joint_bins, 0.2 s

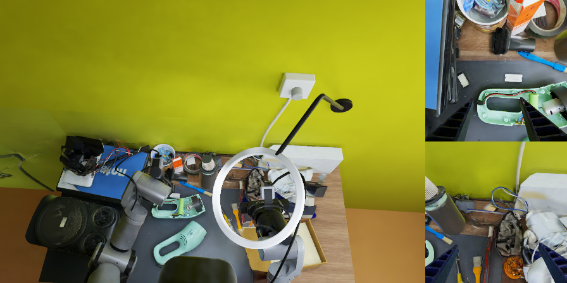R joints -11 -7 -6 -138 -15 86 -92, 441 -213 222, 80 14 -58, 16 -99 -2, 103. L joints -41 15 -9 -99 13 108 63, 463 159 142, 36 1 -93, 4 -100 0, 62. Camera 67 -38 1340, 46 1 -89, 6 -100 2

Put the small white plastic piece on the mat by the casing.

128 128 128 128 128 128 128 255 119 136 108 156 144 110 109 150
